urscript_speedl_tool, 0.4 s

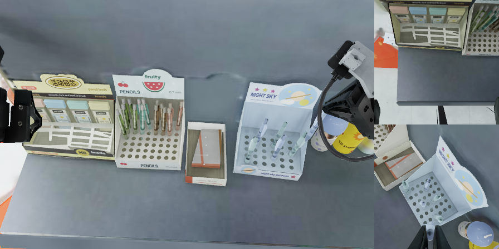R 246 439 333, -46 76 46, 63 -9 77, 9. L -272 382 265, 1 87 49, 100 -1 -1, 98. Camera 706, 0 83 56, 100 0 0

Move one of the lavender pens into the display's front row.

speedl(in_tool([-0.037, -0.032, 0.012, 0.38, -0.03, -0.55]), a=5) # right
rq_move(255) # right
speedl(in_tool([0.000, 0.000, 0.000, 0.00, 0.00, 0.00]), a=5) # left
rq_move(0) # left
